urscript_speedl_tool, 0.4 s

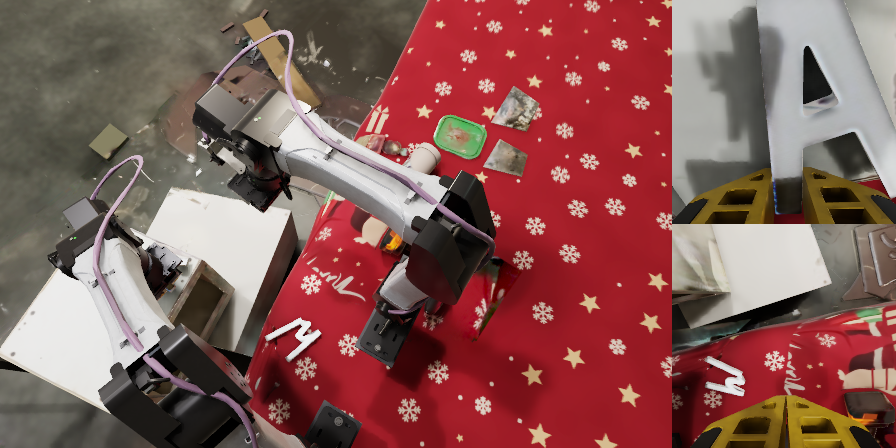R -124 637 306, -19 97 13, 57 0 82, 0. L -313 746 169, -2 100 2, 59 0 81, 13. Camera 1180, 0 93 36, 100 0 0

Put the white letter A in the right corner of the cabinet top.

speedl(in_tool([0.000, 0.000, 0.000, 0.00, 0.00, 0.00]), a=5) # right
rq_move(255) # right
speedl(in_tool([0.000, 0.012, 0.019, 0.00, -0.05, -0.01]), a=5) # left
rq_move(255) # left
